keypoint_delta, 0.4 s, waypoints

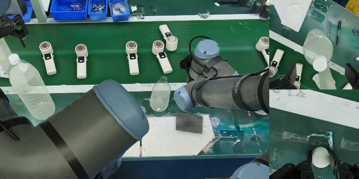R 238 969 616, 0 100 0, 96 0 27, 30. L -380 620 570, 0 100 0, -86 0 -51, 80. Camera 985, 0 82 57, 100 0 0

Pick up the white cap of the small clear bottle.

R501492498528500510470500493 L512498505524500498481502482
